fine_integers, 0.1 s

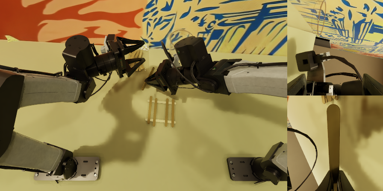R 278 48 96, 22 76 -61, -34 -53 -78, 8. L 333 79 178, 42 -90 -6, 20 3 98, 64. Camera -13 70 587, 43 0 -90, 0 -100 1
27783,4793,9591,-21699,5061,-530,828,33318,7882,17804,15498,5104,1826,6393

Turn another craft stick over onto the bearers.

27569,2961,15132,-18362,4275,702,360,31995,5985,17804,15620,4674,1406,6401
